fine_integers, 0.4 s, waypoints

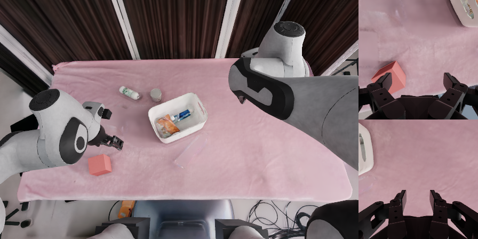R 533 -265 202, 0 0 -100, 41 -91 0, 40. L 345 268 174, -5 -9 -99, -18 -98 10, 85. Camera 154 -23 866, 40 4 -92, 1 -100 -3
53312,-26548,20215,30715,6538,43,3994,34527,26764,17354,30338,-2853,-703,8482

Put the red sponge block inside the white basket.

53299,-26554,20212,30741,6484,6,3993,30950,32951,17336,30897,1218,-1688,8499
